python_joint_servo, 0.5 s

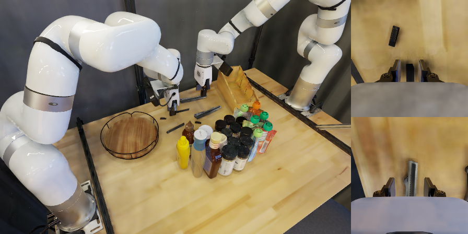R joints 167 -22 -204 58 12 38 144, 291 -141 45, 1 0 -100, -99 14 -1, 44. L joints 23 31 4 71 -6 39 -136, 259 52 18, 0 0 -100, 98 -20 0, 28. Camera -389 396 690, 62 -35 -70, -49 -87 0
right.servo_j([2.916, -0.376, -3.557, 1.007, 0.214, 0.664, 2.506])
right.gripper.move(0.044)
left.servo_j([0.408, 0.535, 0.072, 1.236, -0.096, 0.684, -2.381])
left.gripper.move(0.028)

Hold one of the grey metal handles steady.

right.servo_j([2.907, -0.431, -3.530, 1.001, 0.247, 0.608, 2.512])
right.gripper.move(0.043)
left.servo_j([0.408, 0.536, 0.072, 1.235, -0.098, 0.680, -2.381])
